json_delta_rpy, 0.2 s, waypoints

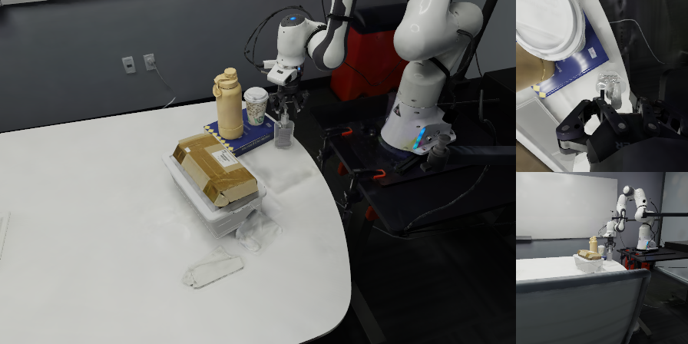R 279 -272 141, -1 -1 -100, -98 17 1, 53. Camera 704 735 935, -21 -68 -70, -95 30 0

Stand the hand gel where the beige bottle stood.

{"arm": {"position": {"x": 5.0, "y": -4.3, "z": -10.9}, "rotation": {"roll": 0.7, "pitch": -0.6, "yaw": -0.8}}}
